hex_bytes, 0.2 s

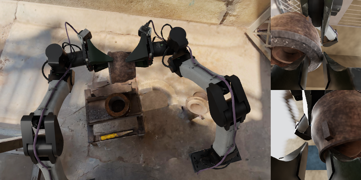R -23 728 325, -99 -1 -13, 0 100 -8, 33. L -94 730 326, 98 -1 21, -3 -99 11, 27. Camera 1328, 0 96 28, 100 0 0

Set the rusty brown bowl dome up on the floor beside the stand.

8048157FE7FE7FB7F8FFF80B8057F68058157F6FFF
